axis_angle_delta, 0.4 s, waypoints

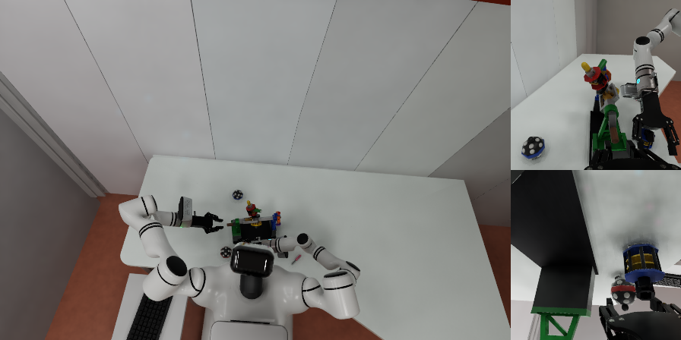R 218 84 64, -3 87 -50, -99 -8 -7, 62. L 305 164 148, 16 -85 -49, -98 -19 0, 26. Camera -161 6 1423, 51 2 -86, 8 -100 3

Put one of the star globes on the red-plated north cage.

right position: 0.0 0.0 0.0; gripper: 6.2
left position: 0.7 -4.1 -2.1; rotation: -0.73 0.31 0.61 0.6; gripper: 2.7
